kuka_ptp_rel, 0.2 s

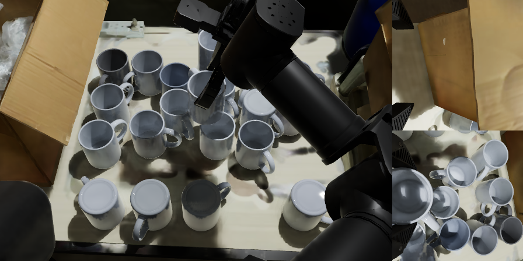R joints -63 -48 53 -99 0 61 85, 536 -210 183, 8 34 -94, 97 -25 -1, 83. L joints 61 9 49 -155 30 38 -33, 265 336 137, 78 -24 -58, -28 -96 3, 108. Camera -2 -200 862, 54 1 -84, 1 -100 -1

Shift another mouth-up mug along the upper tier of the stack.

R: PTP_REL {A1 0.32, A2 1.75, A3 0.60, A4 -0.02, A5 0.26, A6 1.35, A7 -1.28}
R: GRIP(70.0)
